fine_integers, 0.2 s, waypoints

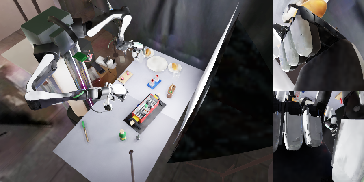R 370 -77 151, -36 21 -91, -53 -85 2, 21, tips 33 93 71, 35 46 76, 22 74 4, 40 70 -7, 51 71 -24. L 271 433 39, 77 -33 -55, 39 92 -2, 49, tips 34 -106 85, 35 -30 87, 20 -70 21, 33 -71 6, 48 -69 -7. Camera 799 -554 1161, -28 49 -83, 87 50 0
37034,-7718,15108,-28550,8305,6298,2087,3334,9298,7108,3513,4563,7577,2225,7433,446,3973,7023,-702,5128,7127,-2374,27075,43334,3911,4186,21190,-2479,4931,3356,-10571,8454,3516,-2991,8704,1955,-6994,2079,3280,-7073,618,4781,-6928,-724

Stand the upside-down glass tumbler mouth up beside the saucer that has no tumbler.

37037,-7720,15109,-28555,8309,6284,2616,3334,9296,7108,3514,4611,7560,2225,7433,446,3973,7023,-703,5127,7127,-2375,27176,43394,3350,4175,21092,-2443,0,3358,-10567,8452,3517,-2998,8702,1956,-6994,2080,3282,-7074,620,4781,-6928,-724
